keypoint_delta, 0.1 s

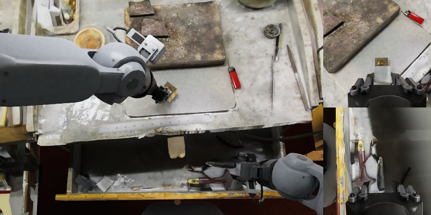R 163 1006 137, -32 92 22, 8 -21 97, 49. L -51 773 305, 20 95 23, 75 0 -66, 39. Camera 851, -6 95 32, 100 6 0

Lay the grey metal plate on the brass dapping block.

R493520505501500504500501495 L513516515472500525531500474
